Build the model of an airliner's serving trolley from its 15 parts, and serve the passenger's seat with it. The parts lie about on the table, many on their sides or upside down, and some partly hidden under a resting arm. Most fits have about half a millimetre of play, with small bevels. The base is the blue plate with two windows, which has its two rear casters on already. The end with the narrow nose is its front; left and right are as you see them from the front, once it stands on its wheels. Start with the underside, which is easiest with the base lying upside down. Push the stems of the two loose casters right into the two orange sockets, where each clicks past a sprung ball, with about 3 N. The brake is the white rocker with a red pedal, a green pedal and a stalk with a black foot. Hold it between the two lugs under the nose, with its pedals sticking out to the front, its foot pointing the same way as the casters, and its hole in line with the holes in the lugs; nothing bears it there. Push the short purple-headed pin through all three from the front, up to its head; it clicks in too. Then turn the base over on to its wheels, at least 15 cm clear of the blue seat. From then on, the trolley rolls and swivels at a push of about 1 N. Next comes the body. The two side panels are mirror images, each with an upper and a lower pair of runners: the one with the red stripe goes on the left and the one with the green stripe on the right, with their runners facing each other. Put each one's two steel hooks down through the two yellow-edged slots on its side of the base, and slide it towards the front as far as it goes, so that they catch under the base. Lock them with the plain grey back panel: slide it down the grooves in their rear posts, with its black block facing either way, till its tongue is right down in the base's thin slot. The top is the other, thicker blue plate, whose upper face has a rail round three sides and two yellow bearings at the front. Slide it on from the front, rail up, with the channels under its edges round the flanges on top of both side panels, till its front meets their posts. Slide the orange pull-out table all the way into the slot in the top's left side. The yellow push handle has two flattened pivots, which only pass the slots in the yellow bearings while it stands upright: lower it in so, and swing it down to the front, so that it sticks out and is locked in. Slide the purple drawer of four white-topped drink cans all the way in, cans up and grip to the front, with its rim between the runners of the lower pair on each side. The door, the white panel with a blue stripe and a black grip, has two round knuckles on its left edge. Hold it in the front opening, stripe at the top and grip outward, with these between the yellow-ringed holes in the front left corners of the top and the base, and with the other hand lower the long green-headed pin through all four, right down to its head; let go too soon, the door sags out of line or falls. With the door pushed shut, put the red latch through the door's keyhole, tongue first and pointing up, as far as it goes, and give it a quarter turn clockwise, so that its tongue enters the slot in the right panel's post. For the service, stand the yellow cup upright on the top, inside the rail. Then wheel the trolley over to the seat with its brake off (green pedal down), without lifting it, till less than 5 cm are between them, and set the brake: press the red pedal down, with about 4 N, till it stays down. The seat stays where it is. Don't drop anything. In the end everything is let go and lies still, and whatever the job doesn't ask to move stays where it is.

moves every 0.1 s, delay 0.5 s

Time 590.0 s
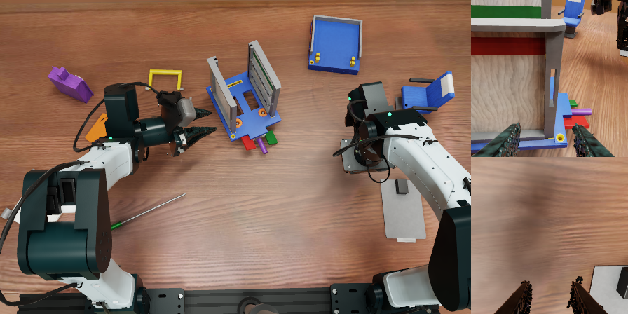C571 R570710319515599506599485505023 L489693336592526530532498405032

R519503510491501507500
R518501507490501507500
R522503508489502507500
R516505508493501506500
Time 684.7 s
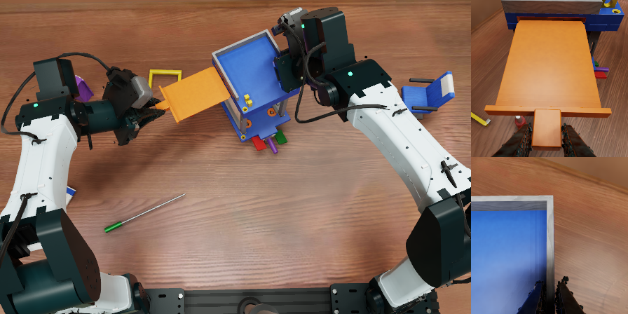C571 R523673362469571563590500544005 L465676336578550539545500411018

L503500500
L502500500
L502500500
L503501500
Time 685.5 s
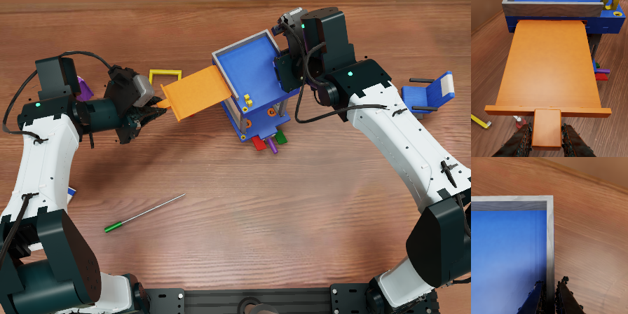C571 R523673362469571563590500544005 L465676337578549539545501411018

L503500500
L503500500
L503500500
L503500500
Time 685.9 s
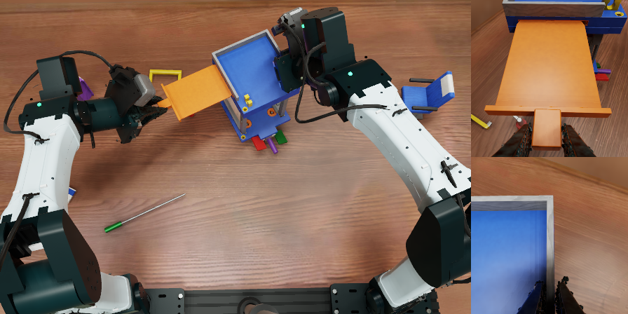C571 R523673362469571563590500544005 L466676337577550539545501411018

L503500500
L502500500
hold
hold
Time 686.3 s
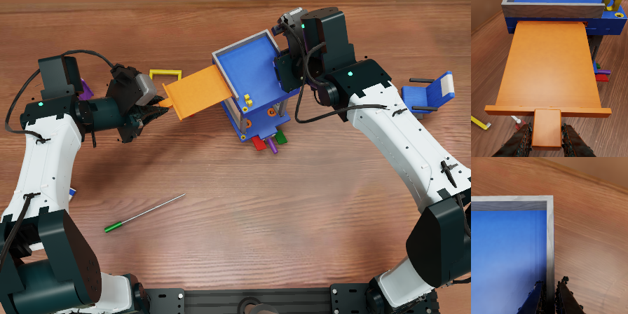C571 R523673362469571564590500544005 L466676337577550539545501411018

hold
L502500501500500500508
L504500501
L505500502
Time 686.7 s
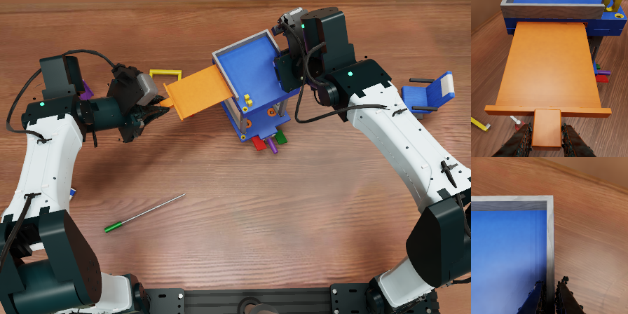C571 R523673362469571564590500544005 L467676337577550539545501411018

L504500502
L504500502
L504500503
L504501503
L503501503
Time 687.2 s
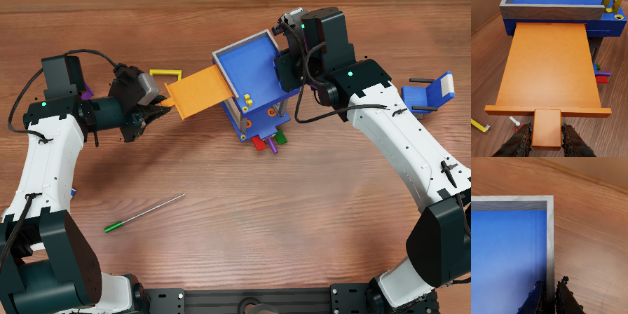C571 R523673362469571564590500544005 L467676338577550539545501411018

L503501503
L503501503499500500500
L503502503
L503502504
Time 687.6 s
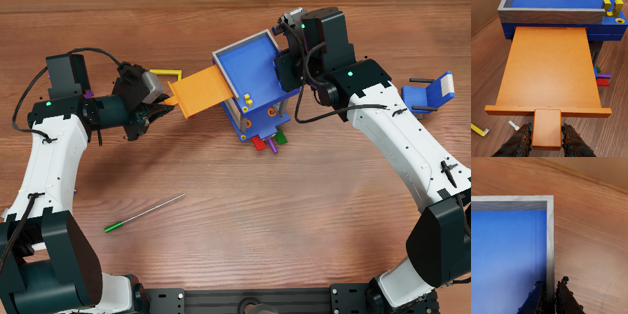C571 R523673362469571564590500544005 L469676338577550539545501411018

L503502504
L504502504
L502502503
L501503503
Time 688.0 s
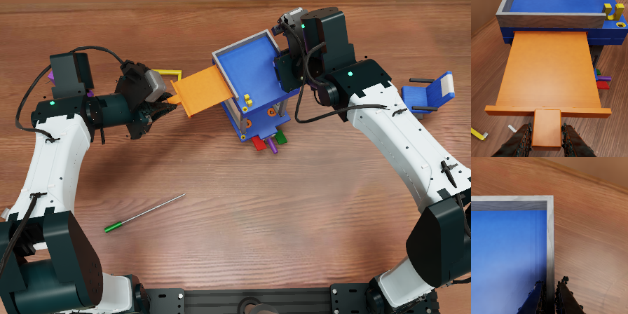C571 R523673362469571563590500544005 L470676339578549539545501410018

L500503503
L500503502
L499503502
L499503502
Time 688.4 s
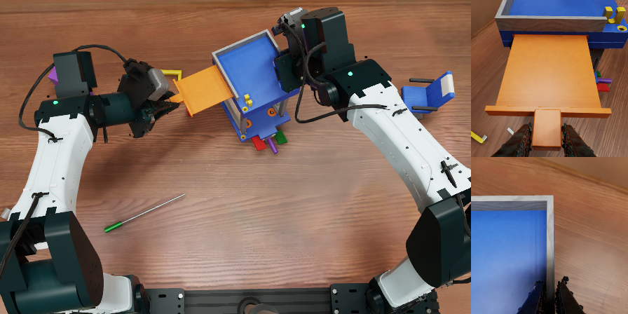C571 R523673362469571563590500544005 L472676340578549539545501411018

L499503502
L499503502
L499502502
L499502502
L499502502
L499502502
L499501502
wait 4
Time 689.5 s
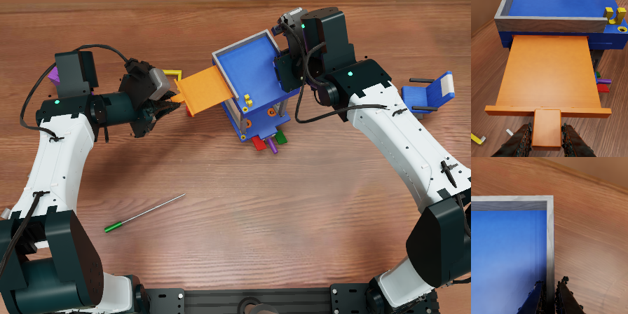C571 R523673362469571563590500544005 L472676340578549539545500410018

hold
L501499502
L503499503
L505499504
L506500504
L507500504
L506500504
L506500504
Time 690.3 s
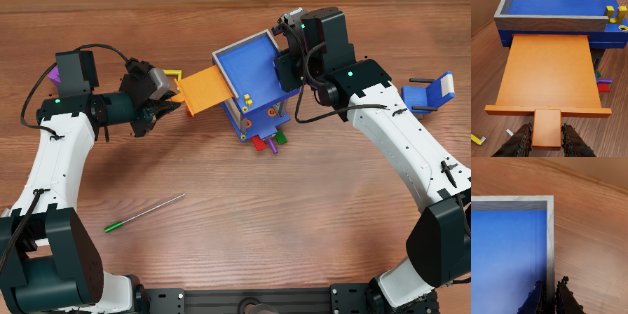C571 R523673362469571564590500544005 L472676340578550538544500410018

L506500504
L507500504
L507500504
L507499504
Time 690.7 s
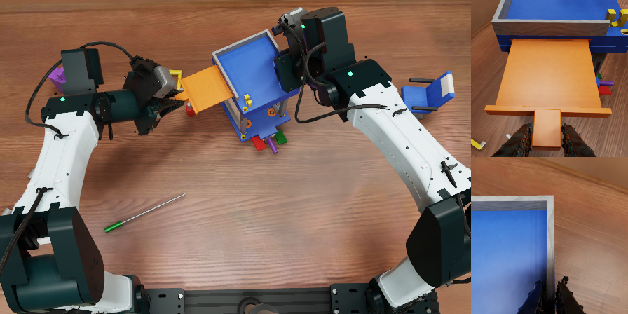C571 R523673362469571564590500544005 L474676341578550538544501410018

L506500503
L506500504
L507500504
L505500503
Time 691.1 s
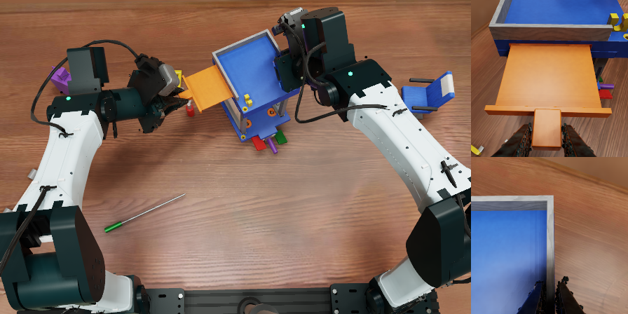C571 R523673362469571564590500544005 L476676342578550538544500410018

L504500502
R498500499 L503500502
R498500499 L502500502
R498500499 L502500501
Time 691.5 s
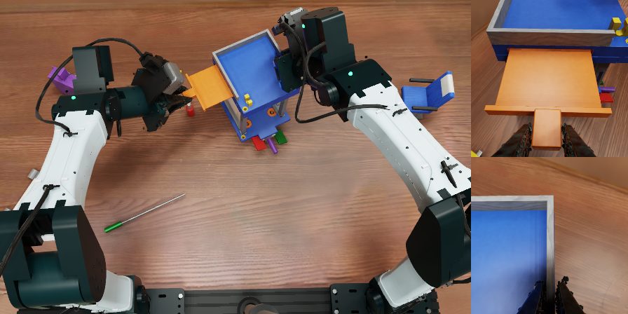C571 R524673362469571564590500544005 L478676343578550538544500410018

R498500499 L502500501
R498500499 L502500501
hold
hold
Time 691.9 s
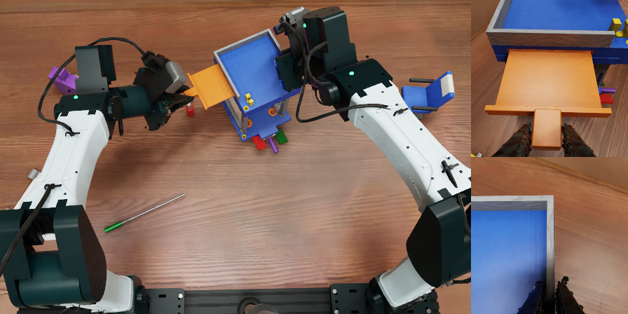C571 R524673362469571564590500543005 L478676343578550539544500410018

hold
hold
R499500500499500500508 L500500501
L502499502
L503499503
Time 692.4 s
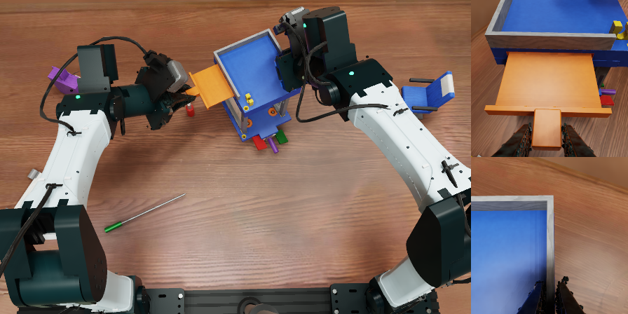C571 R524673362469571564590500544005 L479676344578550539544500410018

L505499504499501501500
L506499504
L507499505
L507499504
L508499505
L508499505
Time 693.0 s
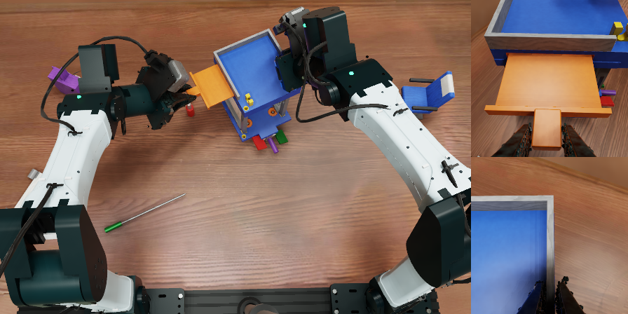C571 R524673362469571564590500544005 L480676344578550538544500410018

L508499505
L508499505
L508499505
L508499505
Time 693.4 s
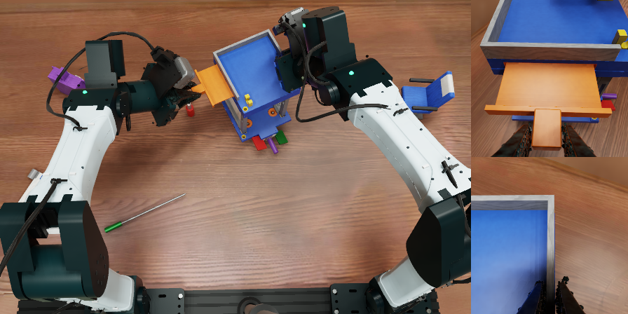C571 R524673362469571563590500544005 L482676345578551537543500410018

L508499505
L508499505
L508499505
L508499505
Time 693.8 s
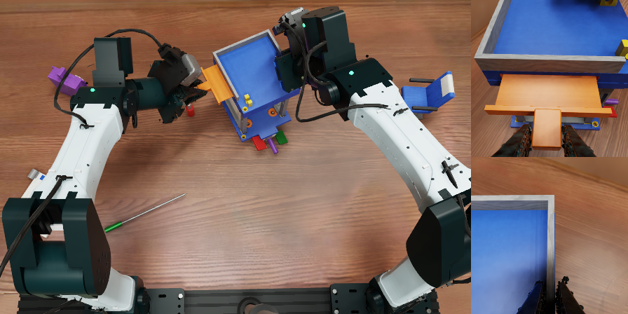C571 R524673362469571563590500544005 L485676347578551537543500410018

L508499505
L507499504
L506499504
L506499503
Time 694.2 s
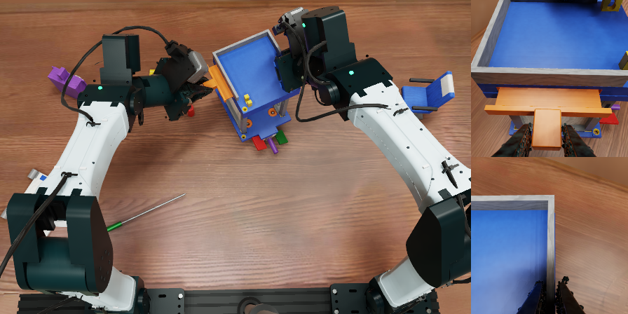C571 R523673362469571563590500544005 L488676348578551537543500410018

L505499503
L504499502
L503499501
R499501500 L503499501
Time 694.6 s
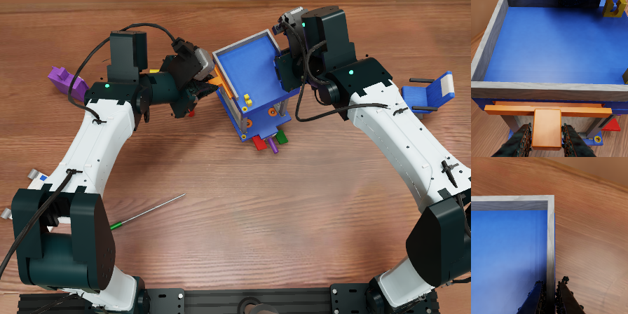C571 R523672362469571563590500544005 L490676349577551537544500410018

R498501499500499500500 L504498501
R497501498 L504498501501501499500
R495501497500498501500 L504497501
R495501497 L504498500
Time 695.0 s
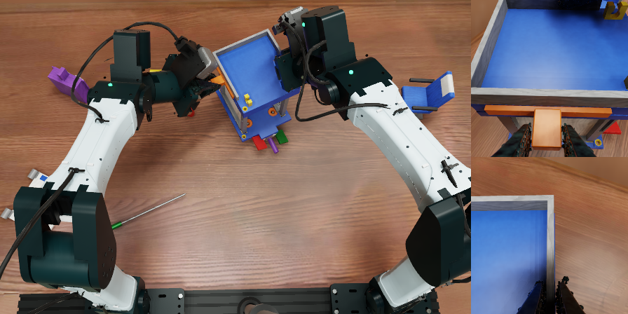C571 R523672362469571563590500544005 L491676350577551538544500410018

R495501497 L503498500
R497501498 L502498500
R499501498499499500500 L501498500
R499501499 L500499500500500500500
